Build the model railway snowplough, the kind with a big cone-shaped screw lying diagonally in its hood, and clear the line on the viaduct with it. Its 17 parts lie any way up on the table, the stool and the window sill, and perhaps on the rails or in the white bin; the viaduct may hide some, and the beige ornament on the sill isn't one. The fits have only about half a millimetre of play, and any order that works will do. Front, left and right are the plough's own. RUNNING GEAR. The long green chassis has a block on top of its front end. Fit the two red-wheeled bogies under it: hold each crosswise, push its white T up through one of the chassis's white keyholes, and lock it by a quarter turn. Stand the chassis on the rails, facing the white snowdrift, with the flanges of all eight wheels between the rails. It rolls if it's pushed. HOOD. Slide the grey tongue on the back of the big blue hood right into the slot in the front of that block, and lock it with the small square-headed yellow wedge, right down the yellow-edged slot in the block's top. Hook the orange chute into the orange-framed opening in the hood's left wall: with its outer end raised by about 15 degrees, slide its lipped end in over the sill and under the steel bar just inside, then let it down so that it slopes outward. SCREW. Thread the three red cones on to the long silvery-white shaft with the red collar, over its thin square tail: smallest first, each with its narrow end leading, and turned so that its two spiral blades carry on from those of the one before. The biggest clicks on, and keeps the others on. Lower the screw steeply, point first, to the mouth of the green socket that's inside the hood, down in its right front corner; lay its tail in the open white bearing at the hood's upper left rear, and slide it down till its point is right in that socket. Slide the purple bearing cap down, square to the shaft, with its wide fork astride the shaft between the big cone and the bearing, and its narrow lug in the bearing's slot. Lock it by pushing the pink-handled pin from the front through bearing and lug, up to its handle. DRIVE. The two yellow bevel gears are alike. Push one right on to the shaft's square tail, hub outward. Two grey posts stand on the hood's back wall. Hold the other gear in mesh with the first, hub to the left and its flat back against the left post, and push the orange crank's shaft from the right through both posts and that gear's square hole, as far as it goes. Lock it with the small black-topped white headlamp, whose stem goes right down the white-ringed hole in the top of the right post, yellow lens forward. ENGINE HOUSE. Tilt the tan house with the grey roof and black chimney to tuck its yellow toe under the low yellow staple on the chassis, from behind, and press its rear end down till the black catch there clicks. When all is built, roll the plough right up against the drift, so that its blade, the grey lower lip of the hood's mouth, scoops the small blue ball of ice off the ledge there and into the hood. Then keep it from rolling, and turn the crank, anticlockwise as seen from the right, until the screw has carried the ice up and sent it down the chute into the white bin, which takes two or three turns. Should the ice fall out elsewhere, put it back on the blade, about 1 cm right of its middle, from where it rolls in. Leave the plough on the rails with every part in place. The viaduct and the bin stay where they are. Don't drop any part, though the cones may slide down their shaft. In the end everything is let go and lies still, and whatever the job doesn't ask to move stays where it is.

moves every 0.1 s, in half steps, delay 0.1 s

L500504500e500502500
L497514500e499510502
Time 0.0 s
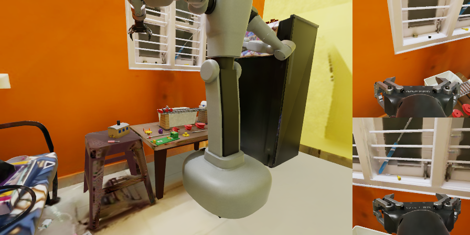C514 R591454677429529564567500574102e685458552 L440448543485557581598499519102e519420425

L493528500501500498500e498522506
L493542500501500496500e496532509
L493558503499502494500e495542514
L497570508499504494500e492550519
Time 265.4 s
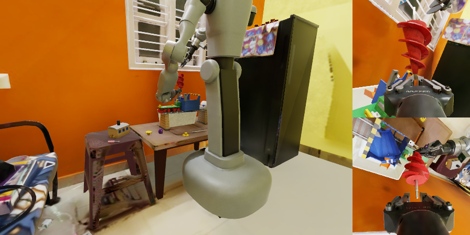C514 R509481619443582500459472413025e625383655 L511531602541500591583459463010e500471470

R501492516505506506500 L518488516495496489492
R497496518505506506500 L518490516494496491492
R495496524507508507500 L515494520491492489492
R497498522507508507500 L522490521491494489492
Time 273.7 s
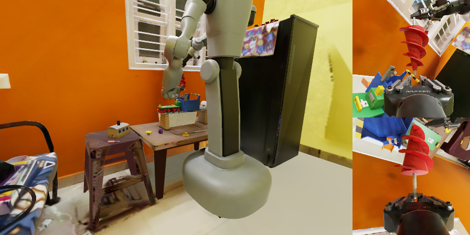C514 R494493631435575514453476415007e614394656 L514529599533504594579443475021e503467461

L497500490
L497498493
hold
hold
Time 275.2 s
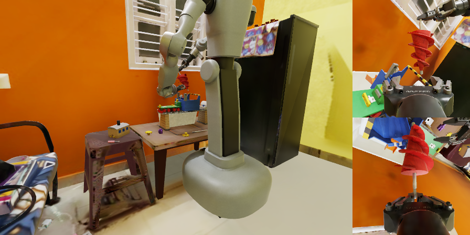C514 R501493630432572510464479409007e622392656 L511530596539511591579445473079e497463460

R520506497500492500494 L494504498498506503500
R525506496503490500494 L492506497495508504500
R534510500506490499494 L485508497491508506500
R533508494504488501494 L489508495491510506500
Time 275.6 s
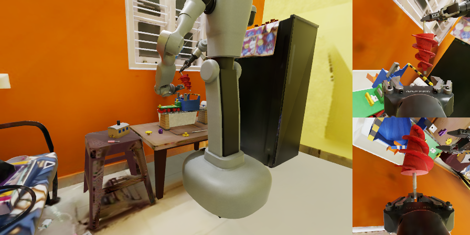C514 R506494629431572508470481407007e626391656 L510531595543515589579447471080e494462461

R533510494504488501494 L490506497494510505500
R524508497503492500494 L494504498497506505500
R520514497501494498494 L491508496494508505500
R517518497502494501494 L489510492491512506500
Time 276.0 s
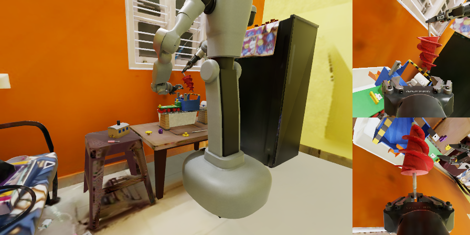C514 R510495628430571504477483404007e631390656 L508531594547521586579448469080e489460462

R520524497500494500494 L482508494491512509500
R518526496501494498494 L485510494490510507500
R512518501 L492506497495506504500
R507518500 L494502498498506503500
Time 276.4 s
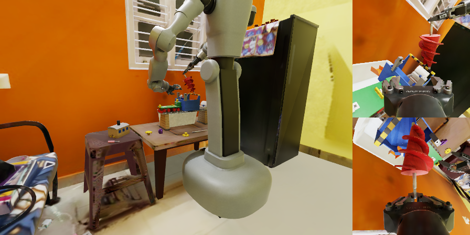C514 R513498627429571503481485403007e632391656 L505533593552528581579450466080e484458464

R504520498 L495508494495506504500
R504522498 L489508495492506504500
R502520497 L492506497495506504500
R501518498e502518501 L494504498495506504500
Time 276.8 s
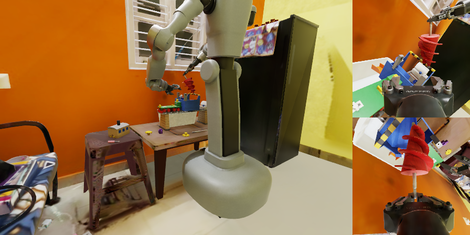C514 R513500628429571503481485403007e632392656 L503533592555532577579450464080e482456465

R502518497e502518501 L493506495495506504500
R503516500 L492504497498506503500
R502514501 L494506498496504502500
R503512500 L495508497496504502500
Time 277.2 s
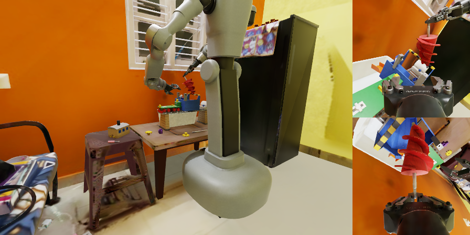C514 R513503627429571502481484403007e632395656 L502534591557534574579451462080e480456466

R503508500 L492506497495504504500
R503506500 L491506496495506504500
R502506497 L490506497495506504500
R502506497 L491508496495506504500
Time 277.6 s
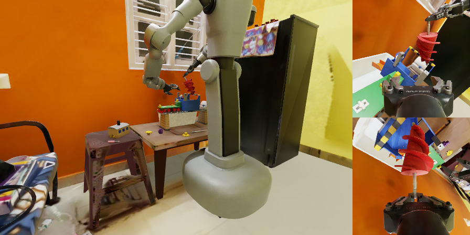C514 R513503628429571503481485403007e631395656 L501534591559538571578451461080e478455467

R502506497 L492508494494506505500
R502506497 L491506496494506505500
R502506497 L491504499495506504500
R502506497 L494504498496506502500
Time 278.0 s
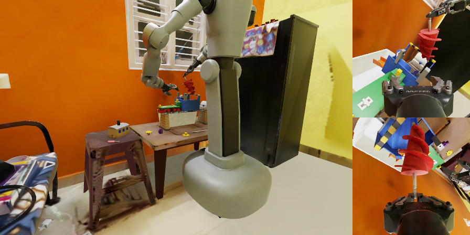C514 R513504627429571503481484403007e631395656 L499535590561542567578452459080e476454469

R503504500 L495506497
L497506498
L498504499
hold
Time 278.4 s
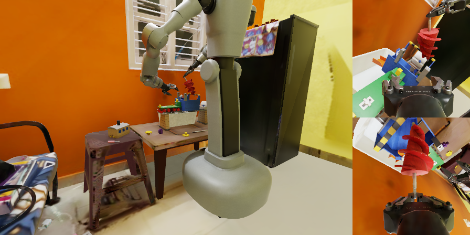C514 R514504627430571502481485403007e631396656 L499536590562543565577452458080e475454470

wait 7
R500516500
R500532500
R501542496
R500542497
R500542497
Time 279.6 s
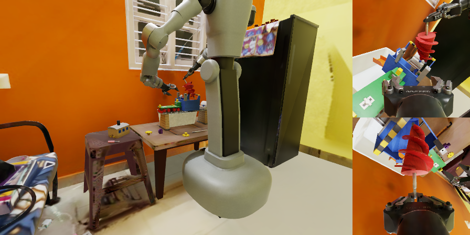C514 R514510627429571503481485403007e629399656 L499536590562543565577452458080e475454470

R501542498
R500540497
R500538497500500497494
R500534497498500496494
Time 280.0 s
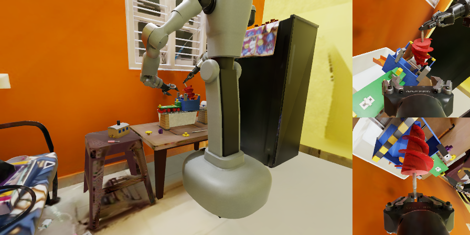C514 R514518627430571503481485403007e626404656 L499536590562543565577452458080e475454470

R500530497
R501528498498500496494
R500526497
R496522499498500496494
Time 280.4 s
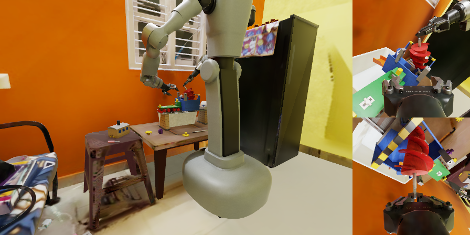C514 R514524627431573502481484403007e624407656 L499536590562543565577452458080e475454470

R496520499
R492518501498500496494e491516499
R490516500
R486514502498500496494
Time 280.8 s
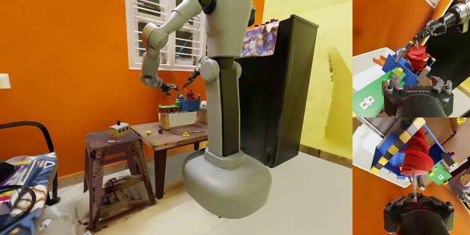C514 R513529627434575501480483403007e622410656 L499536590562543565577452458080e475454470

R487516501
R483516503497500493494
R486518502496500492494
R479516505496500492494
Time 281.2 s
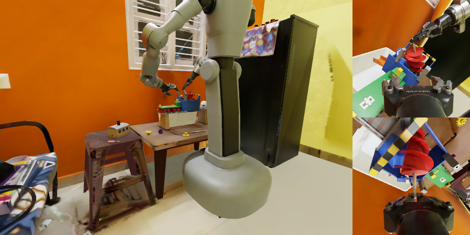C514 R512533628437578499479482404007e618411656 L499536590562543565577452458080e475454470

R481522506494500488494
R485510504497500493494
R487508505499500494494
R489512502496500492494
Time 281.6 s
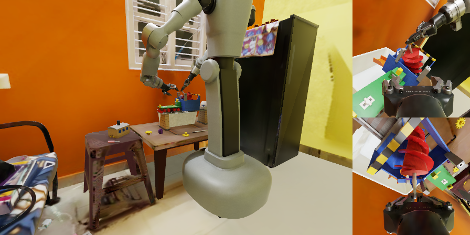C514 R509536629442582497478481404007e613412655 L499536590562543565577452458080e475454470

R484510501496500492494
R490506503
R490504500498500496494
R490508500497500493494
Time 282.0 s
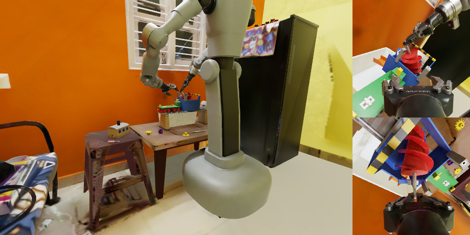C514 R508538630446584495477480405007e610412655 L499536590562543565577452458080e475454470

R487510501497500493494
R487508501496500495494
R492504501
R493500500
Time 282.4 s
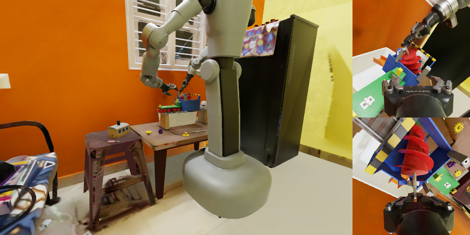C514 R506540630450587494476479405007e607413654 L499536590562543565577452458080e475454470

R497500498
R496498495
R498498496
R498498496
R498498496
R498498496
R498498496
R497498498
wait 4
R500502500498500499494
R500504500496500495494
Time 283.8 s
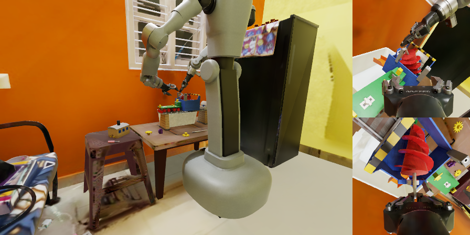C514 R506540630450587493476479405007e606413654 L499536590562543565577452458080e475454470

R498506503
R492506504498500496494
R495508504
R493508503498500496494
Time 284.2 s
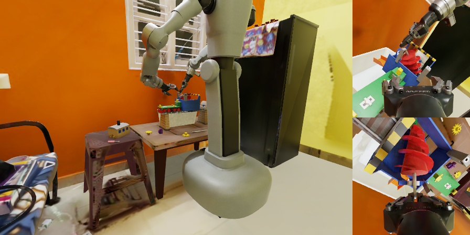C514 R505541631453588491475478406007e604413654 L499536590562543565577452458080e475454470

R496510502497500493494
R493508503
R493510503498500496494e493516495
R496514502496500492494e493520495
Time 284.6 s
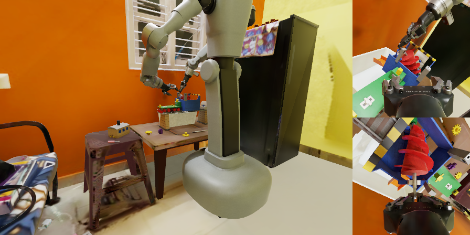C514 R504543631457590490475477406007e601414653 L499536590562543565577452458080e475454470

R492514504496500492494
R489514505496500492494
R492514504497500493494
R494514505497500493494
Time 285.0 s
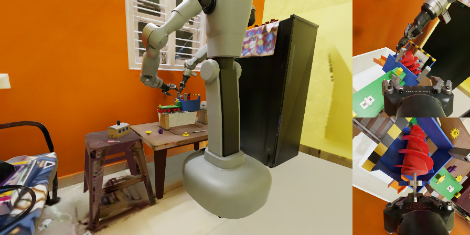C514 R503546631462592487474476407007e599417652 L499536590562543565577452458080e475454470

R498512503497500493494
R498510503e496516495
R500508500e504516498
R506508499
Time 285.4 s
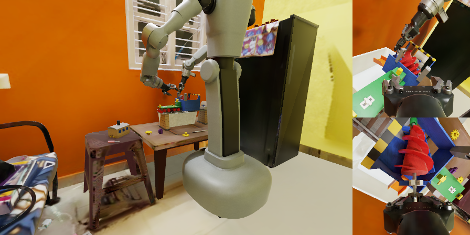C514 R502548631465593486473476407007e596419650 L499536590562543565577452458080e475454470

R508508499
R511508498
R511508495
R511508495
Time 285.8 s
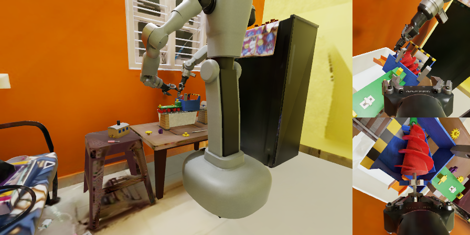C514 R502548632464592486473476407007e597419650 L499536590562543565577452458080e475454470

R510508497
R510508497
R511508495
R511508495
R510508497
R510508497
R511508495
R510508497
R510508497
R511508495
R511508495
R507504497
R503502500
R500500500
R493496503
R493496503
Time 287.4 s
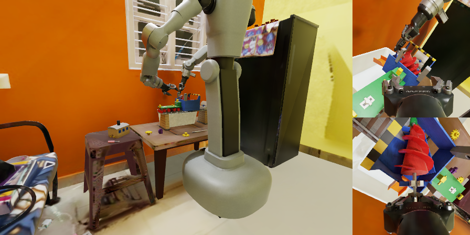C514 R502548631465593486473476407007e596419650 L499536590562543565577452458080e475454470

R496496502
hold
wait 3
R500500500501502498494
R501502498
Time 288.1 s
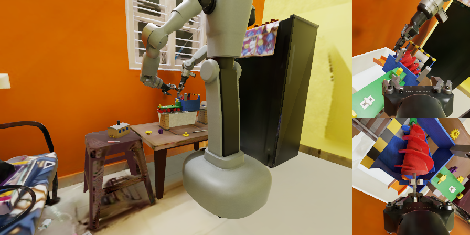C514 R502548632465593486472476407007e596419650 L499536590562543565577452458080e475454470

R502504497
R505504496
R508506496
R511508495
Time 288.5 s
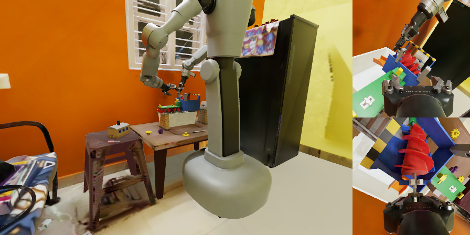C514 R502548632465593487472476407007e596419650 L499536590562543565577452458080e475454470

R512510494
R511510495
R508508496
R506506495
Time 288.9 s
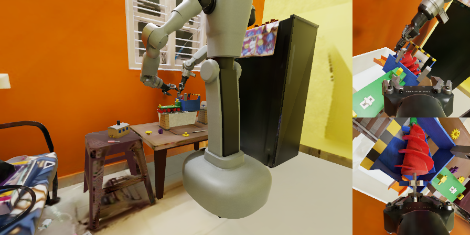C514 R502548631465593487472476407007e597420650 L499536590562543565577452458080e475454470

R506506495
R505506496
R505506496
R505506496
R505506496
R505506496
R505506496
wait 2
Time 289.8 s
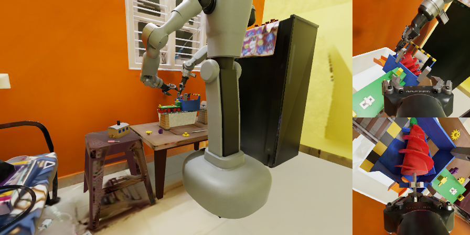C514 R503549631466593487472476407007e597420650 L499536590562543565577452458080e475454470

R501502498500498500514
R501502498500500500513
R502500501500500500510
hold
R502500504
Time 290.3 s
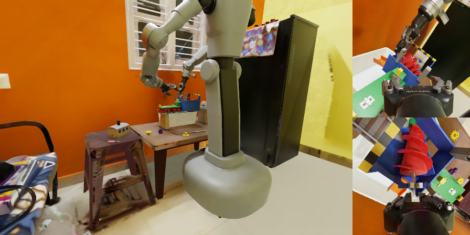C514 R503549630465593486472476407018e597420650 L499536590562543565577452458080e475454470

R501500506
R501500506
R502500504
R502500504
R507486507
R511470508
R517448514
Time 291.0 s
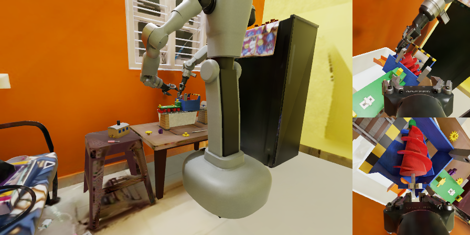C514 R504548630466593486473476407018e598419651 L499536590562543565577452458080e475454470

R518434513
R510456510
R500484503
hold
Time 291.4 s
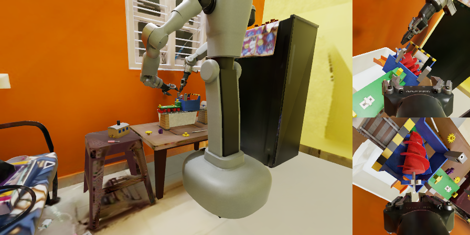C514 R507539632466593486473476407018e603412653 L499536590562543565577452458080e475454470

hold
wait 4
L498510496500496503500e502498494
L492532487497490508500e510498483
L487558474493482513500e519496470
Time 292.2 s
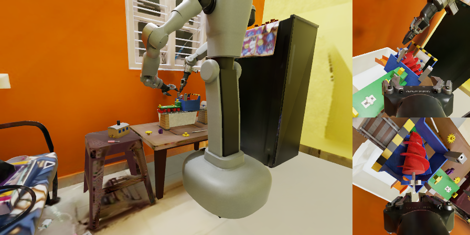C514 R507539632466593486472476407018e603412653 L498538589560545567579454460080e475453469

L480572463493474517500e527492458
L480578449490470517500e532488452
L476572441490470517500e531486453
L476560441493474517500e527484458
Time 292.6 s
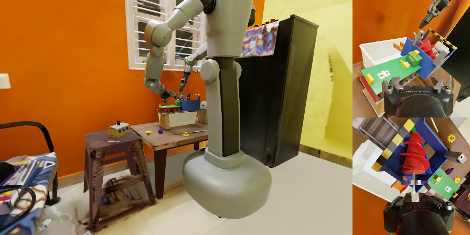C514 R507539632466593486472476407018e603412653 L492553580539556573591463480080e480452461

L478544448492478514500e522486466
L489524467496486509500e513490478
L497504490e506496492
hold
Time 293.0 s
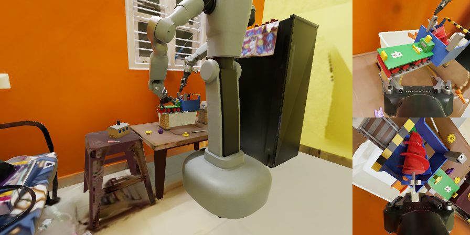C514 R507539632466593486472476407018e603412653 L488562571524562575595470494080e484449455

hold
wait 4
L487520498499494504500e512512501
L453570484496476517500e546538501
L423628453490458527500e588564501
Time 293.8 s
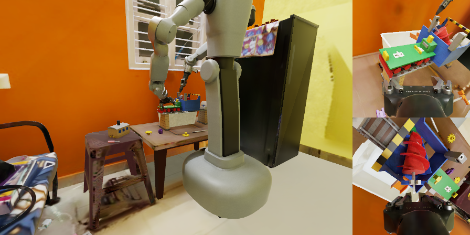C514 R507539632466593486472476407018e603412653 L485564572518562576597474498080e488452455

L429660410485448531500e616576506
L456662380479448529500e627568512
L491636375479456522500e613552514
L504584412485472514500e574530513
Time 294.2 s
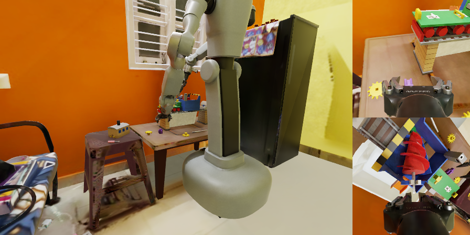C514 R507539632466593486472476407018e603412653 L474593555478569569594498533080e508464456

L503536458492488504500e528510505
L493506490
L494500498
L494500498
